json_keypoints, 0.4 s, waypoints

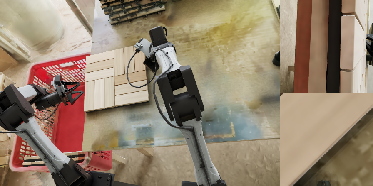R 523 35 14, 31 53 -79, 85 -53 -3, 0. L 395 366 12, 56 -78 -28, 9 -28 96, 76. Camera -4 -213 857, 39 29 -88, 12 -96 -26
{"right": {"points": [486.0, -28.8, 108.4, 514.2, 40.6, 14.1, 531.2, 30.1, 13.5]}, "left": {"points": [327.7, 459.3, 46.1, 399.1, 352.3, 58.0, 390.5, 379.1, -33.4]}}

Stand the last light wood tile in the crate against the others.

{"right": {"points": [487.0, -29.2, 116.5, 518.7, 40.7, 23.7, 535.6, 30.0, 23.6]}, "left": {"points": [327.6, 459.2, 46.4, 399.1, 352.1, 58.4, 390.5, 379.3, -33.5]}}
